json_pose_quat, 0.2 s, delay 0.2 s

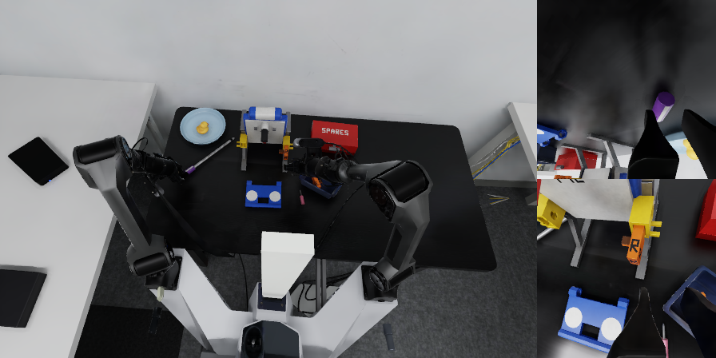R 363 -78 127, 56 28 -78, 21 -96 -20, 35. L 358 340 44, 36 -35 -86, 69 72 -1, 33. Camera -150 14 988, 46 1 -89, 5 -100 2
{"right": {"position": [0.363, -0.078, 0.127], "rotation": [0.127, -0.940, -0.071, -0.308], "gripper": 0.035}, "left": {"position": [0.358, 0.340, 0.044], "rotation": [0.243, 0.358, 0.896, -0.100], "gripper": 0.033}}

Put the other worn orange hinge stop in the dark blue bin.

{"right": {"position": [0.373, -0.050, 0.137], "rotation": [0.046, -0.918, -0.031, -0.392], "gripper": 0.036}, "left": {"position": [0.358, 0.339, 0.044], "gripper": 0.034}}
